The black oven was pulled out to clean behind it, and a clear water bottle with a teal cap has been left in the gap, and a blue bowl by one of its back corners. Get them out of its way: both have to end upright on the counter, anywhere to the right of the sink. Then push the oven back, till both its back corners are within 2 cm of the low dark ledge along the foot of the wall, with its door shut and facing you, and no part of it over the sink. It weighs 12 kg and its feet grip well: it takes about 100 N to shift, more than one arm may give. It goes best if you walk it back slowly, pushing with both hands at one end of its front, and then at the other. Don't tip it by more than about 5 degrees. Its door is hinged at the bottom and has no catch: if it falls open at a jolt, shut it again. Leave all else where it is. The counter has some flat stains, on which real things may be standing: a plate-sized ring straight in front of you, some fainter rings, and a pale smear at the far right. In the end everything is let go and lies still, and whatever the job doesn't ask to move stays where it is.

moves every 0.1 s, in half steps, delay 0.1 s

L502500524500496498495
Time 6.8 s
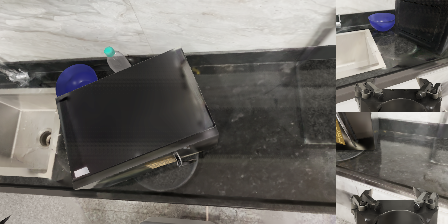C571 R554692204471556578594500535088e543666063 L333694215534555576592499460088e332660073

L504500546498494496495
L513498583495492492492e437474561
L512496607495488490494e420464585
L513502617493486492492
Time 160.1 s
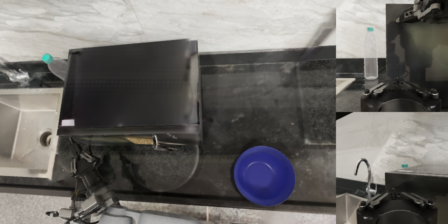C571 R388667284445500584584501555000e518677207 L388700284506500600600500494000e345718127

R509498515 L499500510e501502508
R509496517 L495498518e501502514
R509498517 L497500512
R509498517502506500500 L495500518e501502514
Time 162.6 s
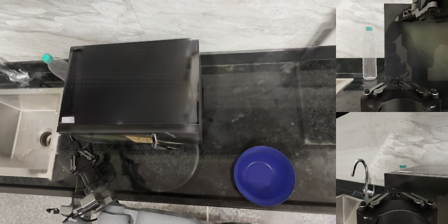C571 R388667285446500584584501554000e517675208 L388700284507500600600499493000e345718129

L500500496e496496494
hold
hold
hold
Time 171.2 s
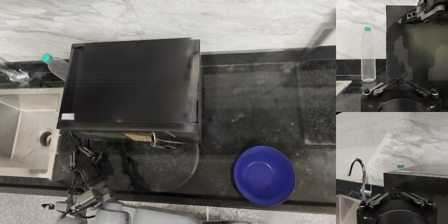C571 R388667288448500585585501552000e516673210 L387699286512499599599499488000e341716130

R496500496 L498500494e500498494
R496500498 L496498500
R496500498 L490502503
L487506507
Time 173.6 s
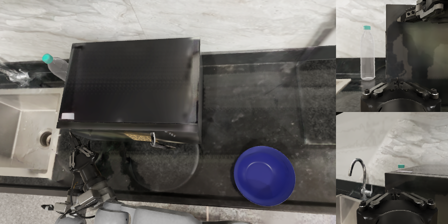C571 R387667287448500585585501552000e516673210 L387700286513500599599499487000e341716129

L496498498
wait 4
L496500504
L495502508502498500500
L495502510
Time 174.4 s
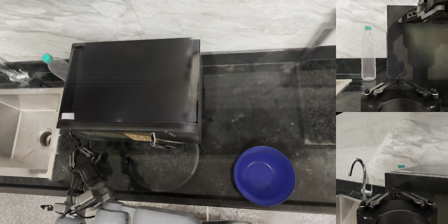C571 R387667287448500585585501552000e516673210 L385699286512499599599499488000e341716129

L499504510
L503502508
L501502510
L501500512
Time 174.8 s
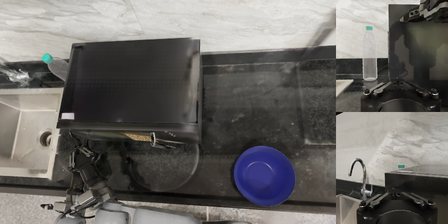C571 R387667287448500585585501552000e516673210 L385700287512500599599500488000e341716130

L501500514
L501500518
L500500520
L500500522
L500500522
L500498522
L500500500500500500500
L500500500500500500500
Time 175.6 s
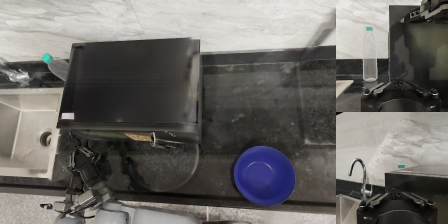C571 R387667287448500585585501552000e516673210 L385698287512499599599500488000e341716130

L501512488
L501508490
L502502494
hold
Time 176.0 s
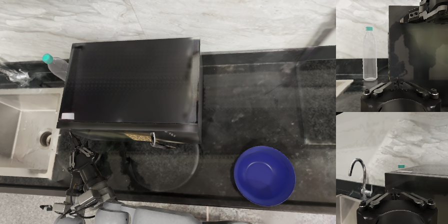C571 R387667287448500585585501552000e516673209 L385699286512500599599500488000e340715128

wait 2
R514500479 L499498482
R529500460500502500500 L495498462
R563506435500510500500 L500492430500506500500
R586508419500516500500 L507484405500512500500
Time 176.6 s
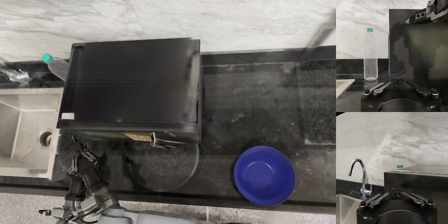C571 R394667281451500587587501549000e521676207 L384699278513499599599500487000e338713123

R604518420500520500500e556554451 L544462416500520500500
R613520429500522502500e556566441 L573444436498528500500e477470468
R622534444498524502500 L595430460500528498500
R623534454498524500500 L598430476502524498500
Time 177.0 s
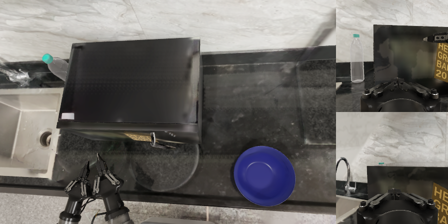C571 R417671268466499594594501534000e532685196 L396690265529500596596500471000e334707116

R624544466498524500500e562556417 L613434485502526498500
R624548472500522500500e562564401 L619440489502526500500
R629560478496522500500 L622444490502522500500
R629556482498522500500 L624448490500520498500
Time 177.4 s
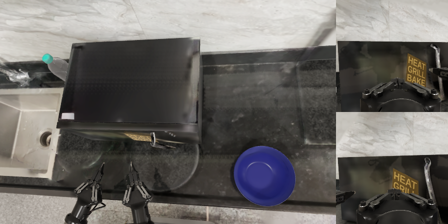C571 R442681263482500598598501518000e544693180 L418679263543500590590500457000e335711128

R627556486500520500500e568516392 L629452488502520498500
R625564488498516500500e567514382 L629454488502520498500
R628570496496514500500 L630464490500520498500e544520605
R629564504500514500500 L630466492502518498500e547512609
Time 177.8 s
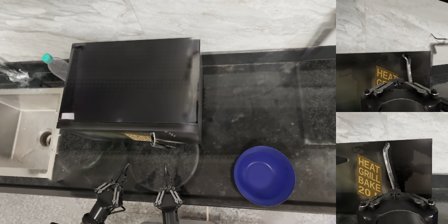C571 R467692261493500600600502507000e557694162 L442670261554500584584499446000e344717146

R601550536500510498500e538478443 L634480497500514500500
R575538562498506498500e516492471 L636488499500512500500
R547516566 L629494514500510500500e574504594
R529508558 L623502528500508500500e566490595
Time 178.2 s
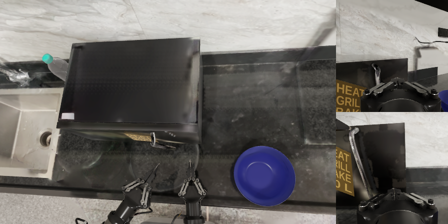C571 R483701270498500600600502502000e563690154 L467667262560499580580499440000e357720164

R512498545 L596504545500506502500
R509496537 L572506550
R506498522 L542504551
R503496508e496508498 L531504542e498466556
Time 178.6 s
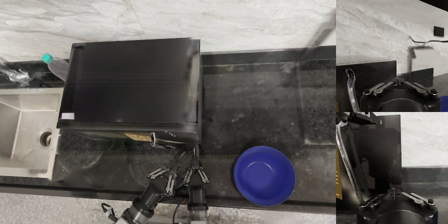C571 R484700277498500600600502502000e562690156 L482667272562499578578499438000e366716179

Re498508494 L523504532e480460554
L518504527
L513504513
L506504504e495490510
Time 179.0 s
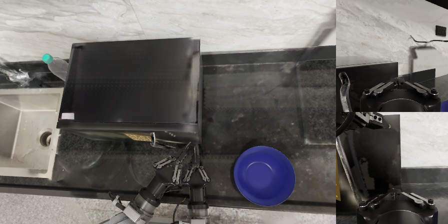C571 R484700277499500600600502501000e562691156 L484667276562499579579500438000e365712185

L506502498e492492507
L504502498
L504502498
L504504498
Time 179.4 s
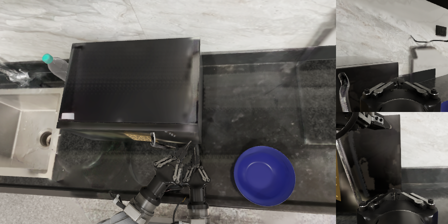C571 R484700277499500600600502501000e562691156 L484667276562499578578499438000e365711186

L504502500
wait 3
R500500504 L502502502
R501500508 L500500506
R503502510 L501500508e483478519
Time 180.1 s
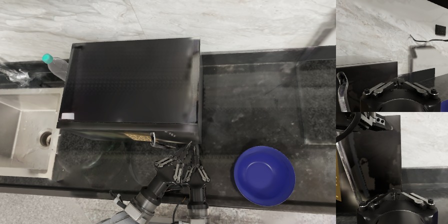C571 R484700278498500600600502502000e562691156 L485667276562500578578499438000e364710187

R503500510 L501498508e478472524
R503500510 L499500510
R503500510 L499500510
R505500510 L499502510
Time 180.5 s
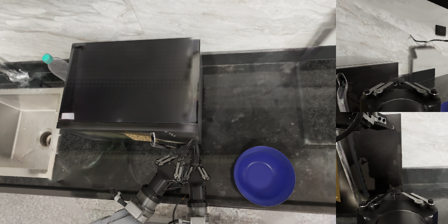C571 R484700279498500600600502502000e561691157 L485667278562500578578499438000e362707190

R505500510 L499500508e483478515
R503500510 L499500508e481474518
R503500510 L495498508
R505500508 L495500508
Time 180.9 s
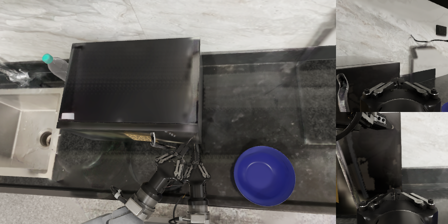C571 R484700280498500600600502502000e561691157 L485667279562500578578499438000e361705192

R504500506 L496500506
R504500504 L498500504
R504498504
R502498504
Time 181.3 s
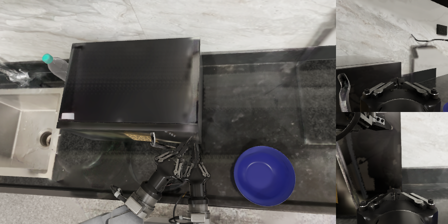C571 R484700281498500600600502502000e561691157 L485668280562500578578499438000e360704192

R502500502
R502500502
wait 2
R500500504
R501500508
R500500506
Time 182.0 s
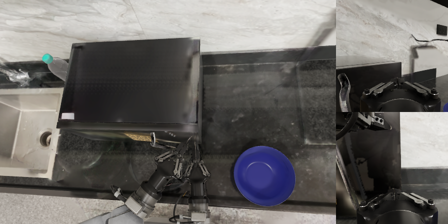C571 R485700282499500600600502501000e561691158 L485667280562500578578499438000e360704192

R500500506
R503500508
R503500508
R500500506
R500500506
R503500508
R503500508
R500500506
R500500506
R503500508
R503500508
R500500506
R500500506
R502500506
R503500508
R501500510
R501500512
R501500514
R503500518
R502500520
R502500522
R502500526
R502500528
R502500530
R503500534
R503500534
R503500534
R503500534
R503500534
R503500534
R503500532
R503500534
R503500534
R503500532
R503500534
R503500534
R503500534
R503500534
R503500534 L496500502
R503500534 L494498504
R503500534 L494498506
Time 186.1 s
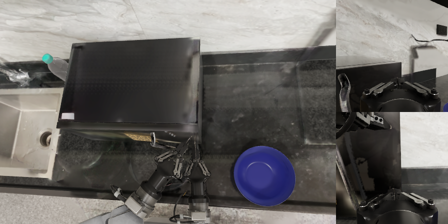C571 R484700282498500600600502502000e561691158 L484667280562500578578500438000e360704192

R503500534 L494498506
R503500534 L494500506e485482509
R503500534 L495500508e483480511
R503500534 L496502506
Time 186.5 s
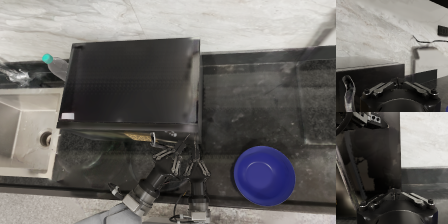C571 R484700282498500600600502502000e561691158 L483666281562499578578499438000e358702193

R503500534 L494504506
R503500534 L495504508
R503500532 L495504508
R503500534 L497504510
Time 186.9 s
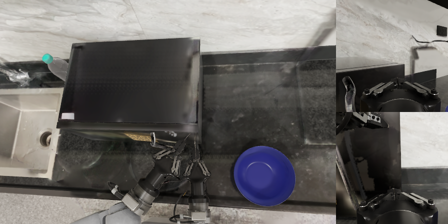C571 R484700282498500600600502502000e561691158 L483666281563499578578499437000e357701194

R503500534 L497504510e495486510
R503500534 L495504512e495484512
R503500534 L493504515500496502500
R503500534 L493504515
